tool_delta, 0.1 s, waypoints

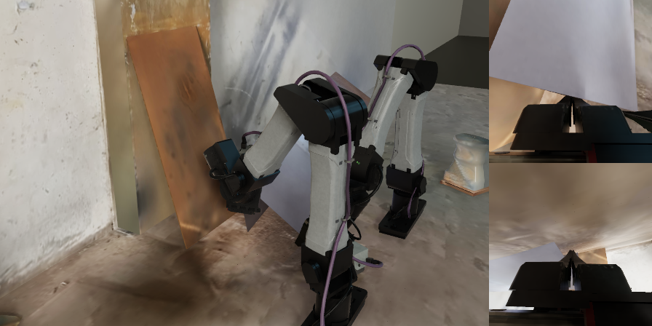R 123 610 973, -43 88 18, -68 -19 -71, 0. L 5 562 1059, 21 48 85, 97 4 -26, 0. Camera 631, -1 39 92, 100 1 0

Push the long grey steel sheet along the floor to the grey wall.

R492466501511498502500 L533502512496510510500
